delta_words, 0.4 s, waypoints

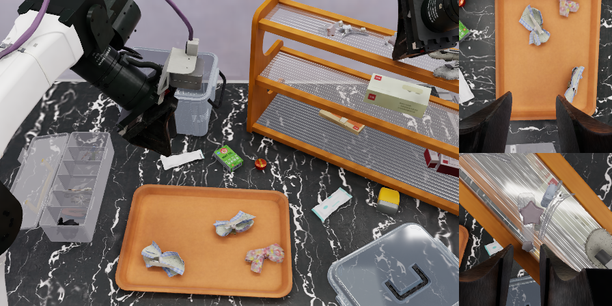R 285 423 583, -20 73 66, 97 3 26, 24. L -93 503 458, 68 73 -8, -4 -7 -100, 39. Camera 734, 0 76 65, 100 0 0

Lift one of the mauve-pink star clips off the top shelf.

R right 1 up 10 away 3 tipaway 4 close 1 L tipaway 0 open 1
